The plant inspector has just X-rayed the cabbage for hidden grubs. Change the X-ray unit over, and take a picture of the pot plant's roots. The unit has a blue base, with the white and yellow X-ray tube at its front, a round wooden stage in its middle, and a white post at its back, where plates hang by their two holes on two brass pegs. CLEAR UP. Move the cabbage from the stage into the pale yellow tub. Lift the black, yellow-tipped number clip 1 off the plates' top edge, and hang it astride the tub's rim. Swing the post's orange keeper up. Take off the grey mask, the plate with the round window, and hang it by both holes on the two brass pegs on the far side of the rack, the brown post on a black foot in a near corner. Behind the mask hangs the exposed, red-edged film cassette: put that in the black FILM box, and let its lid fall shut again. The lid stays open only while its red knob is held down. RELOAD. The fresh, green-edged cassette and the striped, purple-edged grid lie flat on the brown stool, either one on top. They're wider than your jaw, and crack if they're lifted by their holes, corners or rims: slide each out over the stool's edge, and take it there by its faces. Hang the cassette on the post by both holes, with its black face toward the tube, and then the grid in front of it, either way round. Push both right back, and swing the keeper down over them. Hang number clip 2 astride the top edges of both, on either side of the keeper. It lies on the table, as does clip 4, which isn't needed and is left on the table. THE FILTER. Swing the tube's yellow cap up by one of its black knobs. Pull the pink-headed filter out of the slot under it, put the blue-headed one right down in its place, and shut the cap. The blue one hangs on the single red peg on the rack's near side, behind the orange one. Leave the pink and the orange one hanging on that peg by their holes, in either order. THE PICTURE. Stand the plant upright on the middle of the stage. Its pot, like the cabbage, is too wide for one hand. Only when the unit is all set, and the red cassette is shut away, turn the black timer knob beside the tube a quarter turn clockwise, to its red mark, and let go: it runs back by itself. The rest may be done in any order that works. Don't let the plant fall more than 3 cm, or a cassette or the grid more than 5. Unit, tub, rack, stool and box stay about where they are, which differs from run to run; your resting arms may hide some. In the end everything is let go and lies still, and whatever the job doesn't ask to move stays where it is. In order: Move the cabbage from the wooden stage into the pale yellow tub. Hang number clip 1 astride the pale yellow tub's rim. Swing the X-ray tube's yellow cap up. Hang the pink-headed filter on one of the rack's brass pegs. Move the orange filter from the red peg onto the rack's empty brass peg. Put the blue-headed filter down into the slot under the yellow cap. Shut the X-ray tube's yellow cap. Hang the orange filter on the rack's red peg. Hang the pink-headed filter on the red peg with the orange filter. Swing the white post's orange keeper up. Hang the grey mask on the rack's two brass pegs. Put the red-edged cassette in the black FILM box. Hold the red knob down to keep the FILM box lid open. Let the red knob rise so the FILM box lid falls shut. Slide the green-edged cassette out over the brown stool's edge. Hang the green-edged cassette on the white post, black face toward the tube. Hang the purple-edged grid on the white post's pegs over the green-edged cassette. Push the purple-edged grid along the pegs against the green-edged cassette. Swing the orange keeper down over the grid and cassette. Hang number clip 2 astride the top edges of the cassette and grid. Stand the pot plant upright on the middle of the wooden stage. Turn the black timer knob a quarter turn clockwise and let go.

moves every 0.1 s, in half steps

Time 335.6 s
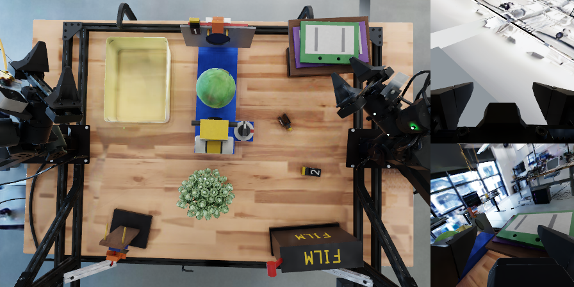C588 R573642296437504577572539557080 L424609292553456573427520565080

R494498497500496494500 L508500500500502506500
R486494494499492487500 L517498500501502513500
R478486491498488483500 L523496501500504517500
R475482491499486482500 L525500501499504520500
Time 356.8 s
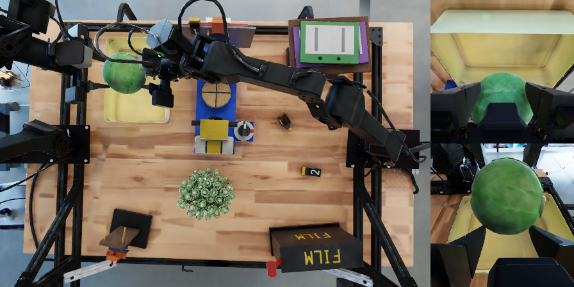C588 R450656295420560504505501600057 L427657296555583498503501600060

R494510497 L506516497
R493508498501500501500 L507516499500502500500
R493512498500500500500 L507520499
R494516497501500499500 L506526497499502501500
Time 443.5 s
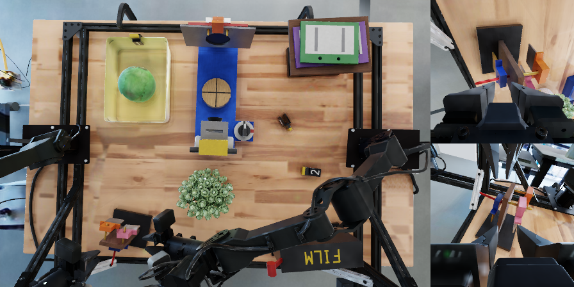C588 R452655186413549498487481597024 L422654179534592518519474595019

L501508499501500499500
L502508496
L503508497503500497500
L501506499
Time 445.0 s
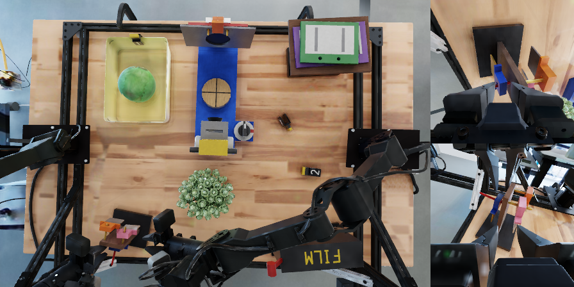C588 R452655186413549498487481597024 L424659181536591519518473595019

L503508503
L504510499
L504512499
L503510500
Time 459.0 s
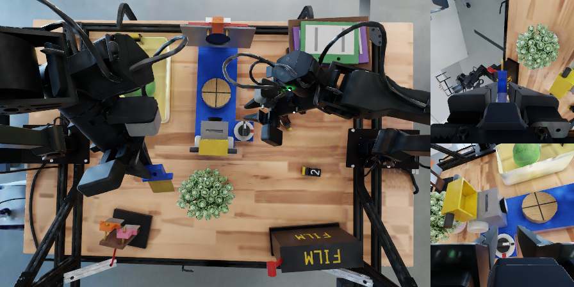C588 R516647269431572492514524596024 L469606234538565434500571570012

L516504526500496500490
L513502526500496500490
L512502522
L512506522503496500490
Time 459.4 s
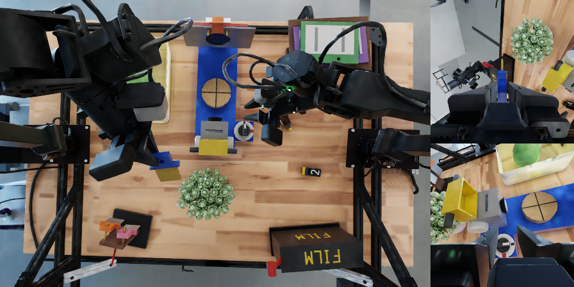C588 R516647269431572492514524596024 L472606239539565435498571570012

L514508523
L513512526504498502490
L513512526504498502490
L514510523504498499490
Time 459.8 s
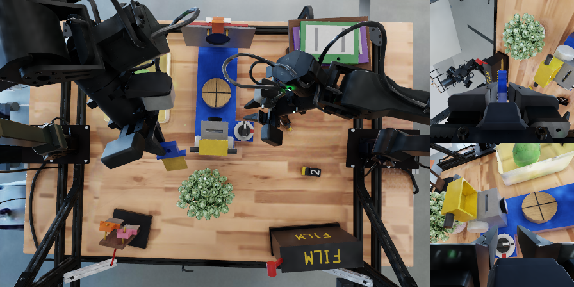C588 R516647269431572492514524596024 L474609244540567438496569572012

L514510523504496499490
L513510526
L511508523503498500490
L511514520506498500490
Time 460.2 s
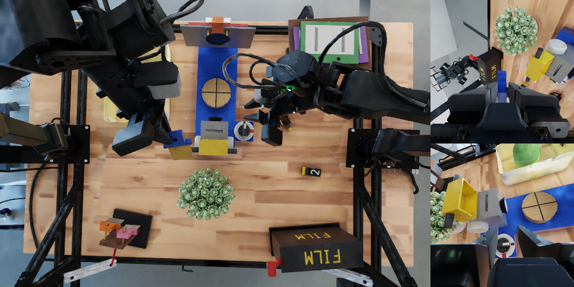C588 R516647269431572492514524596024 L477611249541569440495568574012

L511516517508500500490
L514520520510500502490
L512520522508500500490
L511520520508500500490
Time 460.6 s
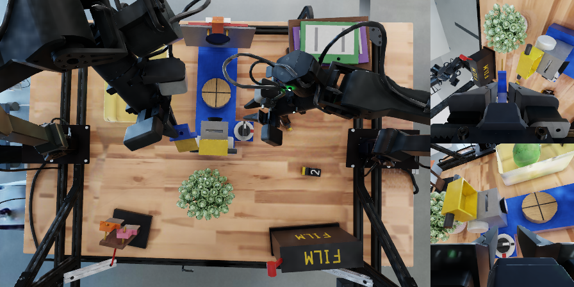C588 R516647269431572492514524596024 L479615252540572444494563577012

L512520522508498500490
L512520519508498500490
L509516516507500502490
L511520514510502502490
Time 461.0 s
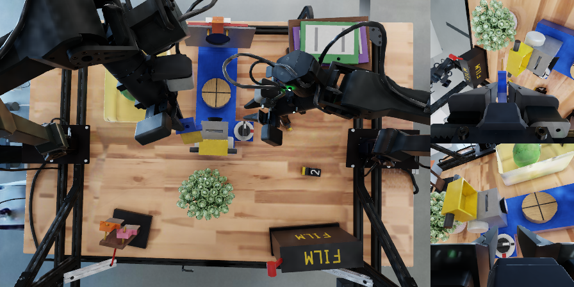C588 R516647269431572492514524596024 L481619256540576448493558581012

L511522514513502499490
L512526513514502500490
L511526512514502500490
L512524513514502500490
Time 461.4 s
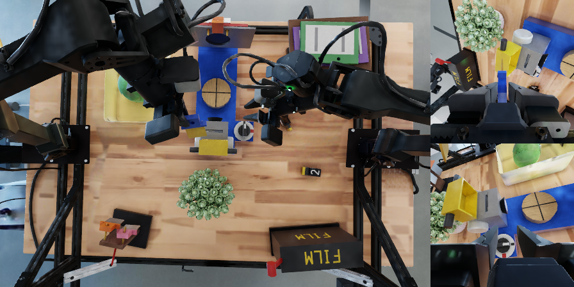C588 R516647269431572492514524596024 L483624259539581455495550586012

L511524512511500500490
L510524507514502500490
L511526506516502499490
L511526506518502499490
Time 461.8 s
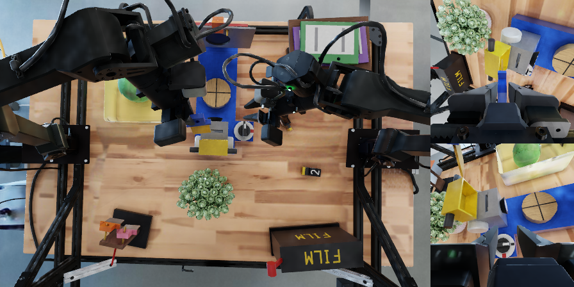C588 R516647269431572492514524596024 L485629260538585463496542591012

L511526506518502499490
L508518503513502499490
L508514500513502499490
L508516500514502498490
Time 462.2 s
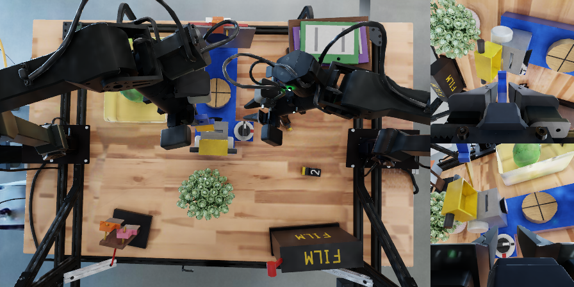C588 R516647269431572492514524596024 L487633261538588471498532595012

L509518497516504496490
L510516499514502498490
L509514497513502499490
L504510499510502499490
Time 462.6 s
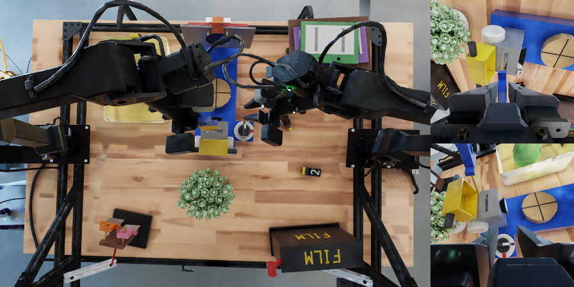C588 R516647269431572492514524596024 L488637261539590479500523597012

L504508499509502497490
L506508497509500497490
L506506497510500496490
L504508496509502497490
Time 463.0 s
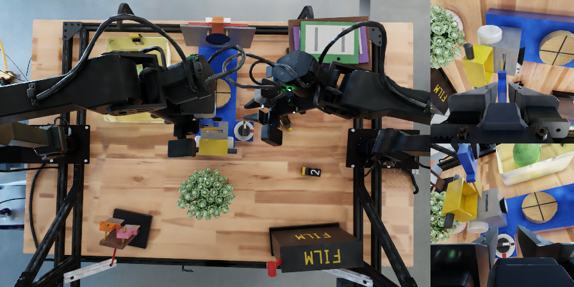C588 R516647269431572492514524596024 L489638260540590484502516599012

L504508499509502497490
L503506497506500497490
L503502497506500497490
L503504497506500497490
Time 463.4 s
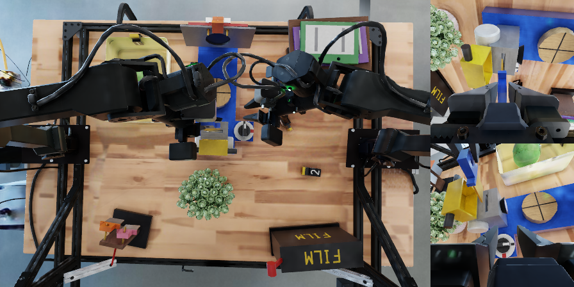C588 R516647269431572492514524596024 L490639260542590488503512599012

L503506497507500499490
L503504497507500499490
L504504499506500497490
L503504497506502497490
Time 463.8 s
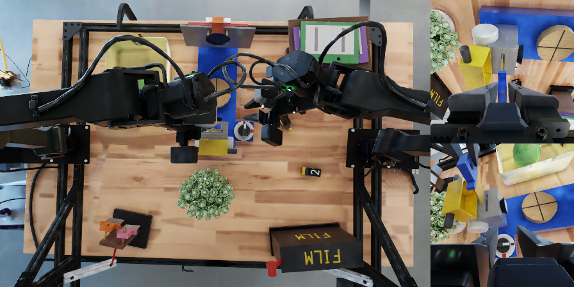C588 R516647269431572492514524596024 L491640259543590492503508600012

L503504497506502497490
L503504497509500497490
L503504497506500497490
L502504496506500497490
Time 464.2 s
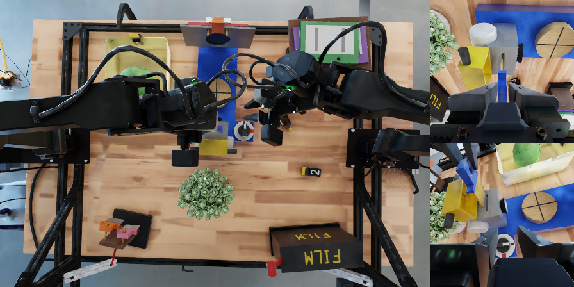C588 R516647269431572492514524596024 L491641259544590496504503600012

L503504497506500497490
L502502496
hold
hold
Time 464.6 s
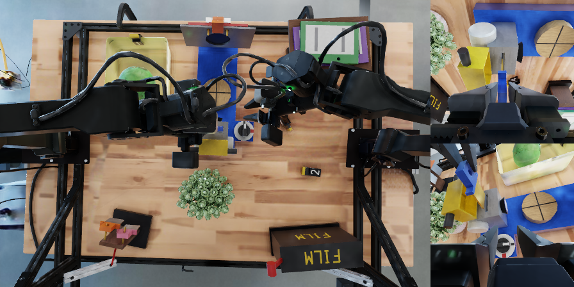C588 R516647269431572492514524596024 L492642258545589498504500600012

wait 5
L503504500503502503490
L506508500504502504490
L504510502
L501512501
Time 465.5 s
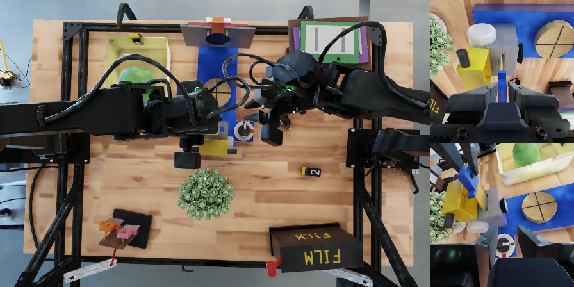C588 R516647269431572492514524596024 L492643258543590499504499600012

L499512499500500506490
L497508500500500508490
L500504500501500513490
L503504500502500514490
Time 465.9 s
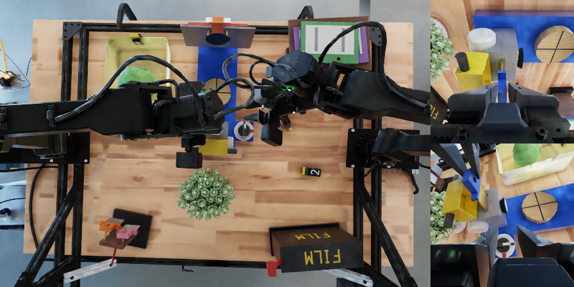C588 R516647269431572492514524596024 L492645258538593499505499600012

L506508500501500516490
L506508500500500514490
L506512500500502508490
L504514499501502504490
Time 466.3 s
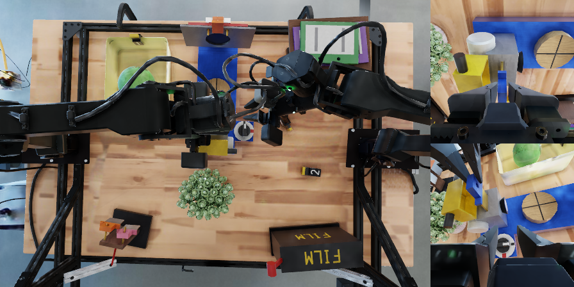C588 R516647269431572492514524596024 L493647258530595499505499600012

L503514500
L501512499
L500512500
L501512499
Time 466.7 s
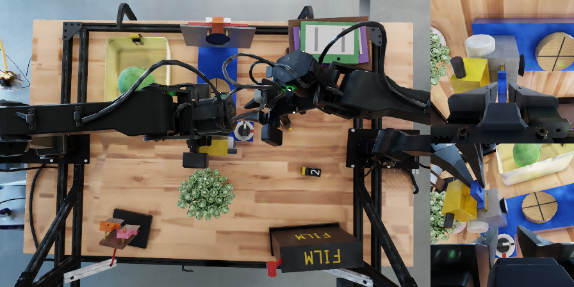C588 R516647269431572492514524596024 L493649258529596499505499600012

L501510499
L503506500
L501508501
L501506501
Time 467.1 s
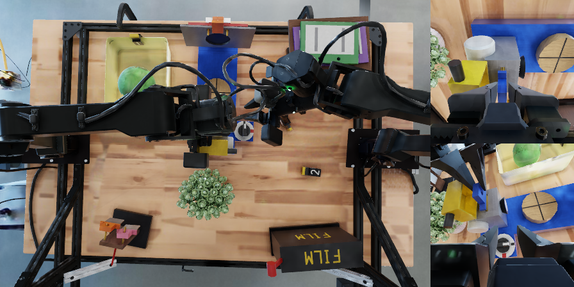C588 R516647269431572492514524596024 L493651258529596499505499600012

L500508500
L500508500
L501508499
L501506499
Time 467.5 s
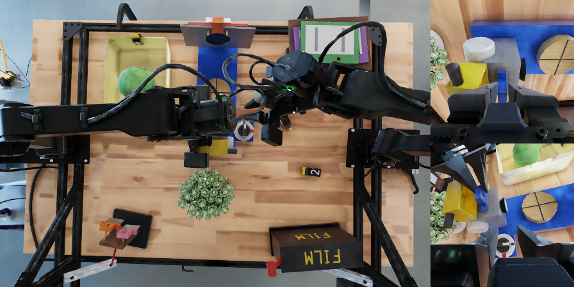C588 R516647269431572492514524596024 L493652258529596499505499600012

L501508499
L501508499
L500506500
L501506501
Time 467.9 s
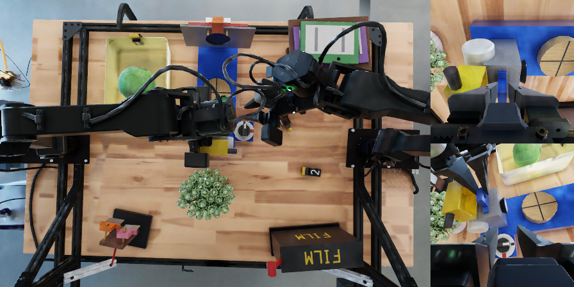C588 R516647269431572492514524596024 L493654258529596499505499600012

L501504501
hold
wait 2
R499492493503498500500 L500502500499500501514
R498484483504496499500 L500500500499500501507
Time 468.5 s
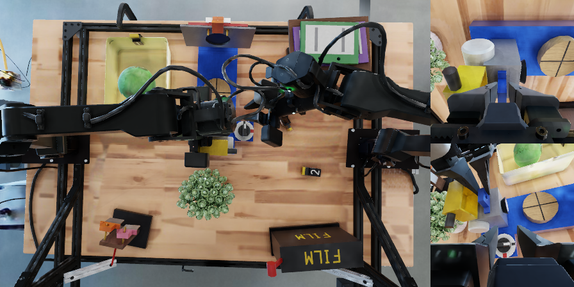C588 R516647268431572491513524596024 L493654259529596499505499600017

R498478477506498497500 L501500499500500500505
R498476477506498497500
R499480482506498497500
R498482480508498500500 L497494500
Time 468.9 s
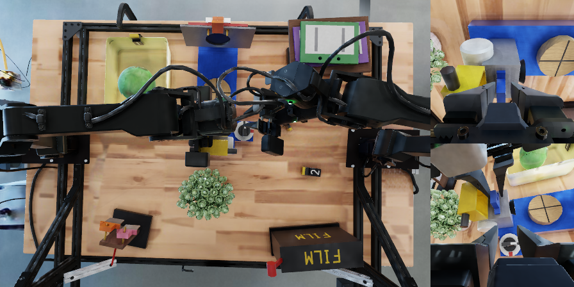C588 R516643263433574493511519597024 L493654259529596500505499600019

R498486477510498502500 L493486498
R498488474508498503500 L494478500
R498488474508498503500 L494476500
R496486473508498503500 L493478498
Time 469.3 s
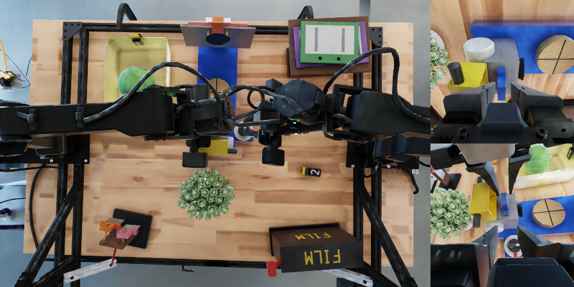C588 R515641258432573496509513599024 L492651258529596500505499600019

R496486473510498502500 L494480500
R498486474510498502500 L494480500
R498494477510498504500 L486480500
R499502479507500507500 L479480498
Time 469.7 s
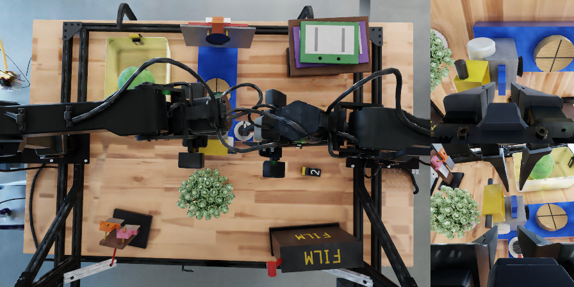C588 R515639253430572500507507600024 L490647258529596500505499600019

R499504479507500507500 L475480497499502499500
R498502477507498507500 L475484494
R498502477507498507500 L475484494
R498504483506498506500 L480486497
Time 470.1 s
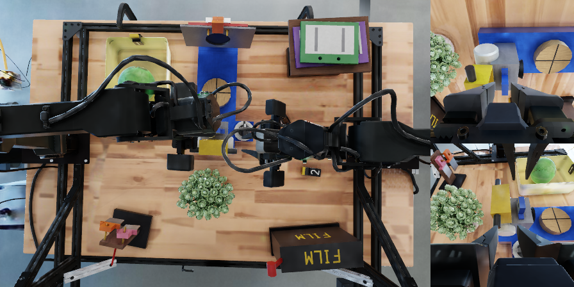C588 R514640249427568502505503600024 L485643257530595499506499600019

R499504490 L480490491
R500504494503500503500 L479494487500502500500
R502504493 L476494484
R500504492503500503500 L475496482
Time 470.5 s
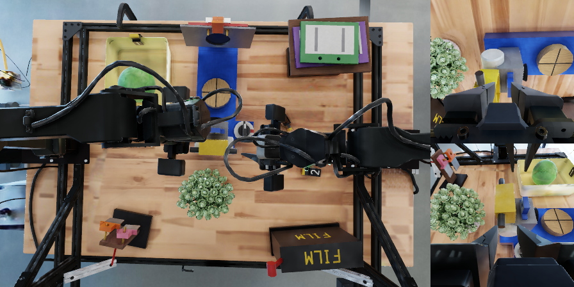C588 R514641247426567503505501600024 L481642254530595498508500600019

R500502494 L475496482499502499500
R500502494501500504500 L475496482
R500504494 L475494482
R500504494503500503500 L478496485
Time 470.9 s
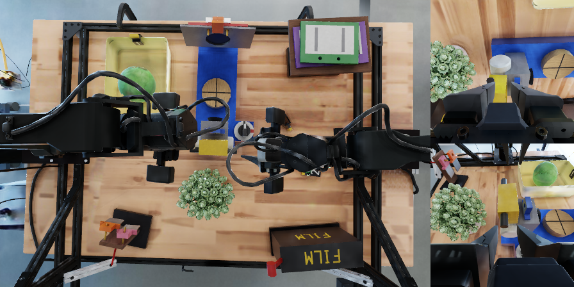C588 R514642246424565503505500600024 L476641251531595497509500600019

R502502496 L481496483
L479498481
L478498480
L478498480500502500500
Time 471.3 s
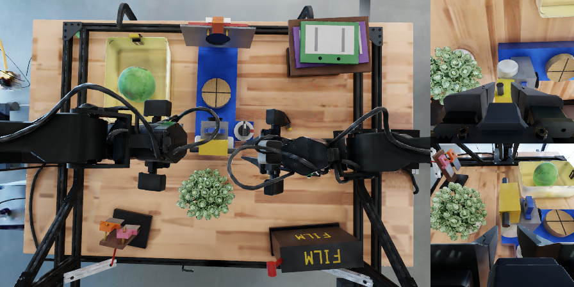C588 R514642245424565504504499600024 L472640247531595497509500600019

L479498478
L478500480
L478500480
L481500483
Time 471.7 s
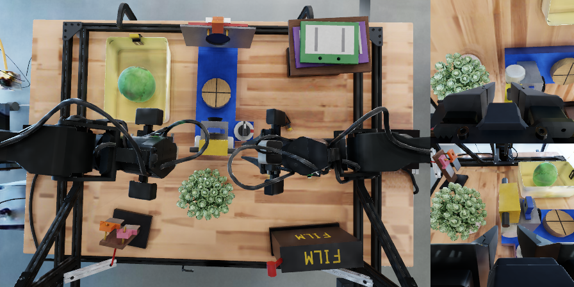C588 R514642245424565504505499600024 L468640243531595497510500600019

L481500483
L479500481
L479500478
L481500480
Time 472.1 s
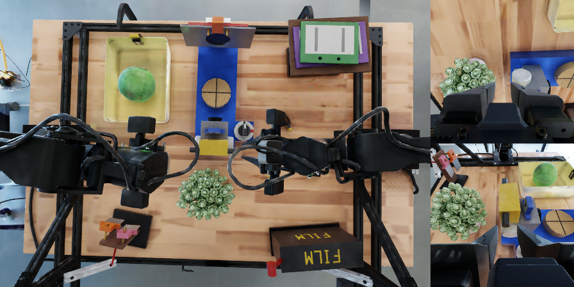C588 R514642245424565504505499600024 L464640239531595497510500600019

L479500481501502501500
L478502480
L478500480
L481502483
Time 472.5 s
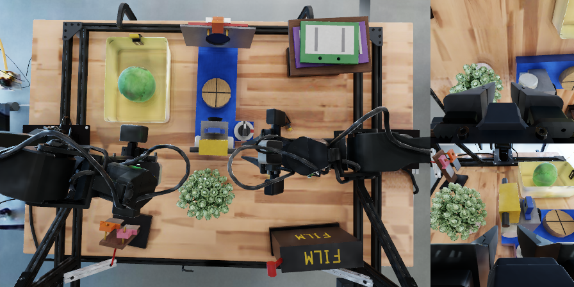C588 R514642245424565504505499600024 L460640235530595497511499599019

L481502483
L479502481
L478500480
L478502480
